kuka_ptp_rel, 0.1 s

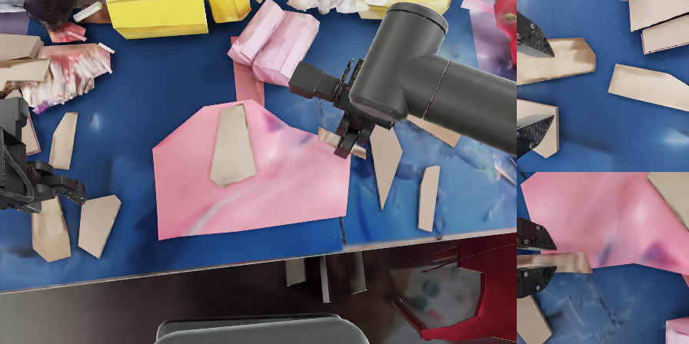R joints -89 -37 95 -97 -65 81 21, 458 -178 44, 0 0 -100, 90 -43 0, 21. L joints -79 78 -94 -106 151 47 64, 340 357 38, 0 0 -100, 19 -98 0, 72. Camera 149 1 854, 29 -1 -96, 0 -100 1

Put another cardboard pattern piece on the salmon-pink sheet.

R: PTP_REL {A1 -0.23, A2 0.93, A3 0.65, A4 0.72, A5 0.86, A6 -0.67, A7 1.23}
R: GRIP(10.0)
L: PTP_REL {A1 0.06, A2 0.69, A3 -0.03, A4 0.12, A5 -0.51, A6 0.56, A7 -0.52}
L: GRIP(73.1)
